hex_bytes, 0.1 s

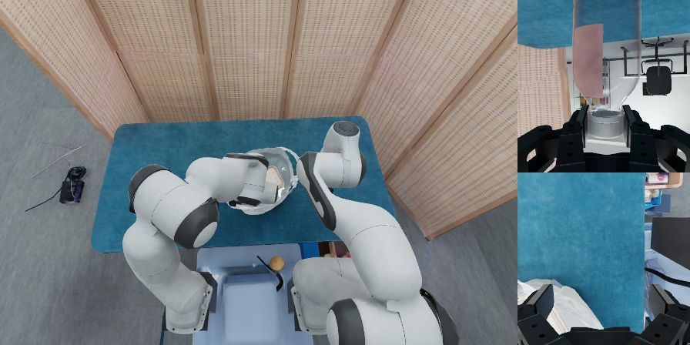R 247 913 455, 0 100 -5, 0 -5 -100, 85. L -227 1003 519, -94 23 26, -27 -2 -96, 29. Camera 1198, 1 87 49, 100 -2 0

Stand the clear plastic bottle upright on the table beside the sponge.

8008008008008008000038217FC807800800800FFC
